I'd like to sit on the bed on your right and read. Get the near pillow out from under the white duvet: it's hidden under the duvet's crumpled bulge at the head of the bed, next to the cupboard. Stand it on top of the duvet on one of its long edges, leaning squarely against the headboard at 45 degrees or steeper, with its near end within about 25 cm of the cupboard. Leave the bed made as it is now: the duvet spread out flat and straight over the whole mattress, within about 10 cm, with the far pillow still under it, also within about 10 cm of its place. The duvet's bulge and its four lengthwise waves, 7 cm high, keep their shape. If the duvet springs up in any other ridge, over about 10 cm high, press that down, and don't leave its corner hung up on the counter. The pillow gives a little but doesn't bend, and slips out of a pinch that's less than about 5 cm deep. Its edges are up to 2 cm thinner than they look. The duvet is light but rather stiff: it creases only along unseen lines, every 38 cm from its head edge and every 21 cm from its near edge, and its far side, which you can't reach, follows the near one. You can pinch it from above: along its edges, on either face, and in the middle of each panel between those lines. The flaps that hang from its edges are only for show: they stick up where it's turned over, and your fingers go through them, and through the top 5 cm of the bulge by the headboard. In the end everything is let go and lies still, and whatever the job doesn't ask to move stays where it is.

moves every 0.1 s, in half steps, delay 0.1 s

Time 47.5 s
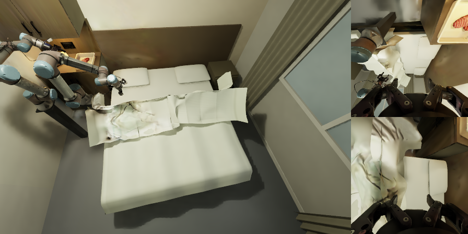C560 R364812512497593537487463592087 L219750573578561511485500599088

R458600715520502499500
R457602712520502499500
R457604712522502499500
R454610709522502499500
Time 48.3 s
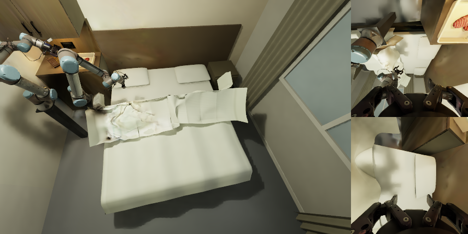C560 R354837562500585553488447584087 L219750573578561511485500599088

R431640660527502501500
R426644644529504502500
R424648632529504502500
R420652620529504502500
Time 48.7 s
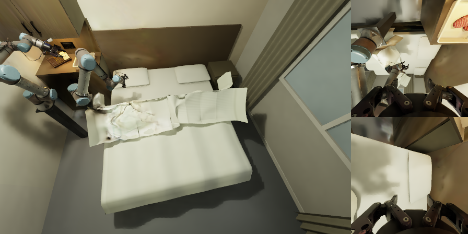C560 R346856585501577563489437577087 L219750573578561511485500599088

R418656613531502503500
R416660603531502503500
R414664596531502503500
R411666591531502503500
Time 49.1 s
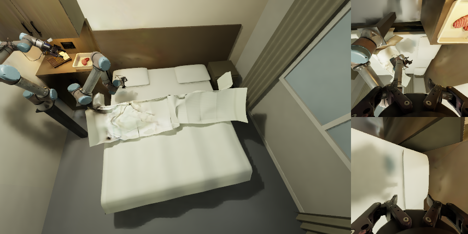C560 R336874599501569573491428569087 L219750573578561511485500599088

R410666589531502503500
R415658582529502502500
R419650577529502502500
R436622560523502502500
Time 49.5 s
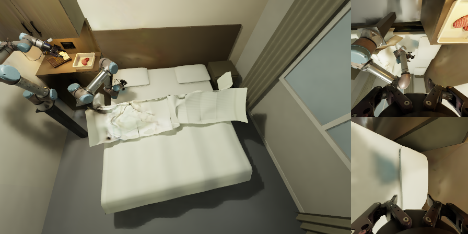C560 R328891608501560580492421560087 L219750573578561511485500599088

R449596545519502501500
R466564528513502500500
R479538516506500500500
R488522509
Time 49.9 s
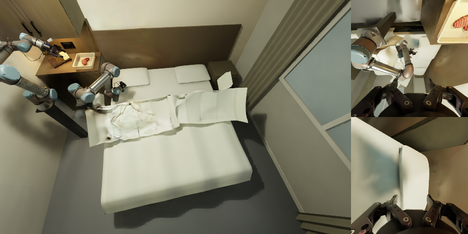C560 R321903615502553585492416553087 L219750573578561511485500599088

R494512504
R497508501
R498506499
R498504499
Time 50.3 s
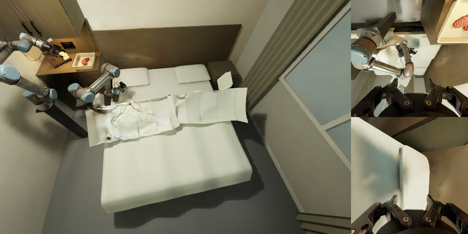C560 R320905615501553585492415552087 L219750573578561511485500599088

hold
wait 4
R499510508502502501500
R499522515504502501500
R495546532508500501500
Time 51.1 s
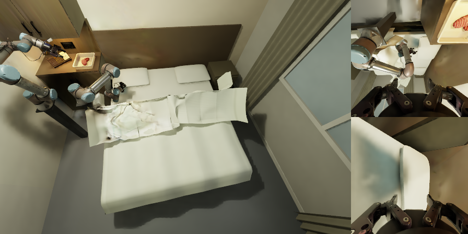C560 R320906616502552585493415552087 L219750573578561512485500599088

R494566545510500502500
R491570559512500502500
R491570567512500502500
R489554572508500501500
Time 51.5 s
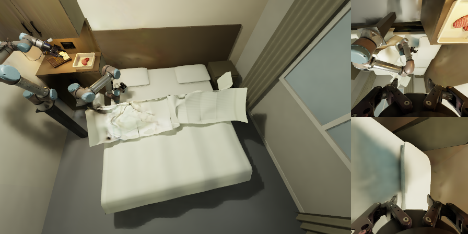C560 R319913621501549587493413549087 L219750573578561512485500599088

R489540577506500500500
R488526579
R488516581
R486508578
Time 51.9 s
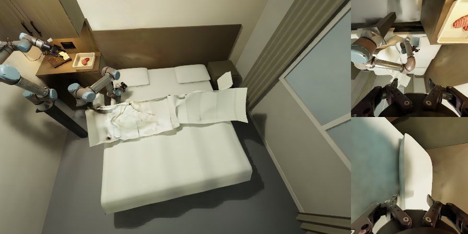C560 R318918631501546589493412546087 L219750573578561512485500599088

R488504574
R489490566
R491476560
R493452561
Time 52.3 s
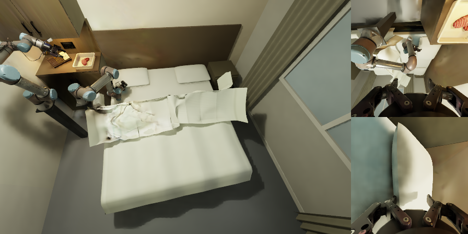C560 R316918638501547588493412547087 L219750573578561512485500599088

R492436563
R492422567
R491416567
R491412567
